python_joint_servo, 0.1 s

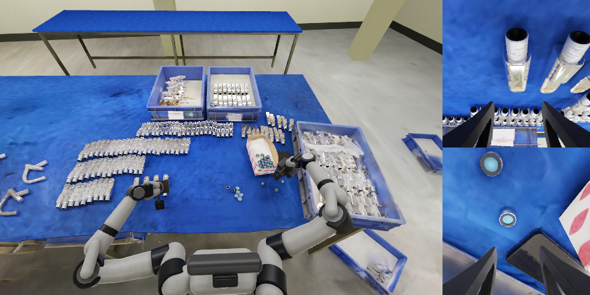R joints 34 135 43 -95 20 -31 -64, 483 -381 85, 8 -5 -100, 81 58 3, 41. L joints 39 96 65 -132 -39 -48 -49, 430 308 79, 54 6 -84, -11 99 -1, 45. Camera -69 18 1013, 63 -3 -77, -4 -100 2
right.servo_j([0.591, 2.355, 0.751, -1.663, 0.357, -0.536, -1.123])
right.gripper.move(0.041)
left.servo_j([0.679, 1.684, 1.139, -2.296, -0.677, -0.836, -0.862])
left.gripper.move(0.045)

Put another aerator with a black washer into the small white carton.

right.servo_j([0.600, 2.355, 0.739, -1.657, 0.341, -0.554, -1.130])
right.gripper.move(0.043)
left.gripper.move(0.046)
